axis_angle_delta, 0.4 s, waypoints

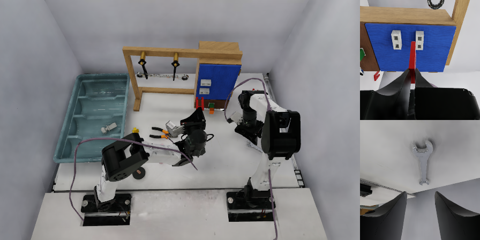R 261 -370 77, -21 -23 -95, 77 -64 -2, 43. L 330 -89 222, 99 11 0, 0 3 100, 8. Camera -167 10 942, 53 -2 -85, -2 -100 1

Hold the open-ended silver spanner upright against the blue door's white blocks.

right position: -0.4 -0.8 -1.2; rotation: -0.89 0.36 0.29 2.6; gripper: 4.3
left position: 0.0 -0.1 0.0; rotation: -0.97 0.20 0.15 0.4; gripper: 0.0
